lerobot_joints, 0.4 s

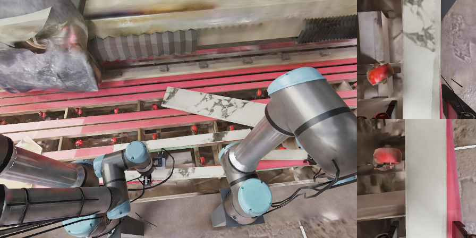R joints 10 -80 136 -147 -90 -164, 197 -672 5, 0 -1 -100, -99 11 0, 71. L joints 12 -103 155 -142 -90 -165, 180 92 13, 0 0 -100, -100 6 0, 69. Camera -105 -40 1002, 50 -3 -86, -11 -99 -2
{"right_j1.pos": 9.5, "right_j2.pos": -80.1, "right_j3.pos": 136.1, "right_j4.pos": -146.5, "right_j5.pos": -89.9, "right_j6.pos": -164.1, "right_grip.pos": 81, "left_j1.pos": 11.6, "left_j2.pos": -103.0, "left_j3.pos": 155.4, "left_j4.pos": -142.4, "left_j5.pos": -89.9, "left_j6.pos": -164.8, "left_grip.pos": 79}

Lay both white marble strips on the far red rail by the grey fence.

{"right_j1.pos": 9.6, "right_j2.pos": -80.5, "right_j3.pos": 136.0, "right_j4.pos": -145.8, "right_j5.pos": -89.9, "right_j6.pos": -164.0, "right_grip.pos": 80, "left_j1.pos": 11.6, "left_j2.pos": -103.0, "left_j3.pos": 155.4, "left_j4.pos": -142.4, "left_j5.pos": -89.9, "left_j6.pos": -164.8, "left_grip.pos": 80}
